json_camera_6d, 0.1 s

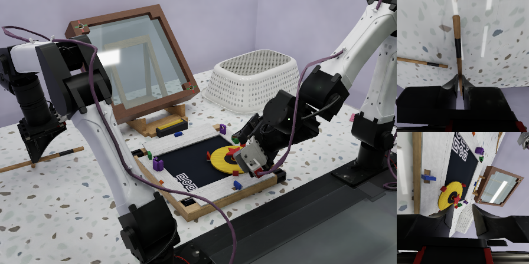R 100 31 1036, -73 34 59, -54 -82 -19, 50. L -387 57 1076, 12 82 56, 49 44 -75, 9. Camera 654, 0 -86 -51
{"right": {"position": [0.100, 0.031, 1.036], "rotation": [-0.423, 0.457, -0.783, -0.539, -0.821, -0.188], "gripper": 0.050}, "left": {"position": [-0.387, 0.057, 1.076], "rotation": [0.864, -0.366, 0.346, 0.489, 0.442, -0.752], "gripper": 0.009}}

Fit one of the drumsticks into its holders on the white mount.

{"right": {"position": [0.100, 0.031, 1.036], "rotation": [-0.422, 0.457, -0.783, -0.540, -0.821, -0.188], "gripper": 0.050}, "left": {"position": [-0.361, 0.053, 1.082], "rotation": [0.858, -0.374, 0.353, 0.500, 0.445, -0.743], "gripper": 0.000}}
